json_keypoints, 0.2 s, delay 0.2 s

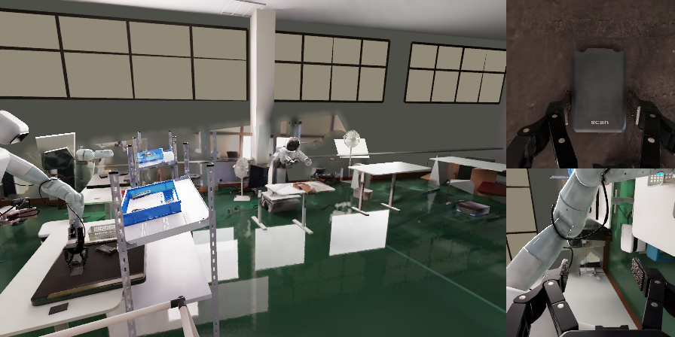R 221 -96 460, 5 99 -16, 0 -16 -99, 68. L 368 -19 40, 5 -44 -90, -100 -5 -4, 59. Camera 898 -1632 938, 32 92 -21, 95 -33 0
{"right": {"points": [214.7, -214.5, 479.7, 220.7, -89.1, 503.5, 220.8, -103.4, 416.9]}, "left": {"points": [361.8, 33.4, 147.9, 329.0, -21.0, 38.8, 407.8, -16.9, 41.6]}}

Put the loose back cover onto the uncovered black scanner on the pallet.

{"right": {"points": [214.7, -214.5, 479.8, 220.8, -89.1, 503.4, 220.8, -103.4, 417.0]}, "left": {"points": [371.9, 56.0, 194.9, 348.7, -2.2, 87.0, 415.4, 11.4, 86.9]}}
